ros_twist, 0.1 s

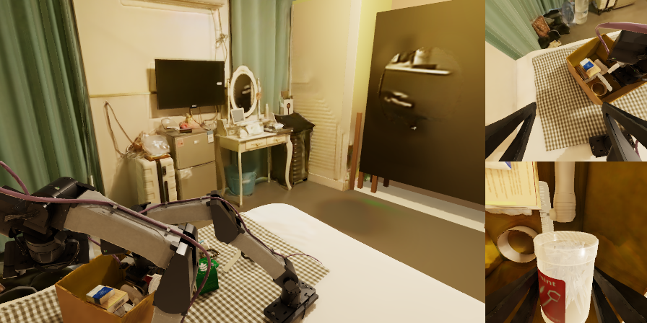R 291 101 119, 5 -12 -99, 31 -94 13, 61. L 230 340 361, 65 -6 -76, -25 -96 -13, 89. Camera -439 409 772, 68 -66 -32, -69 -72 0

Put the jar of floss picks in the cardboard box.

right_twist: {linear: {x: 0.003, y: -0.001, z: -0.078}, angular: {x: -0.03, y: 0.05, z: 0.03}}
right_gripper: {position: 0.056}
left_twist: {linear: {x: 0.000, y: 0.000, z: 0.000}, angular: {x: 0.00, y: 0.00, z: 0.00}}
left_gripper: {position: 0.090}
